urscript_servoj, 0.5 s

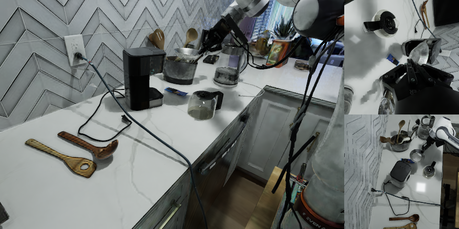R joints -23 17 -19 -85 46 96 -11, 608 -266 248, 37 51 -77, 48 60 64, 6. Camera 139 532 468, 52 -67 -53, -77 -64 6
servoj([-0.4017, 0.2902, -0.3240, -1.4863, 0.8057, 1.6670, -0.1910])
rq_move(237)

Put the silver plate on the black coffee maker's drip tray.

servoj([-0.3857, 0.3661, -0.2936, -1.5896, 0.8505, 1.8153, -0.3248])
rq_move(255)
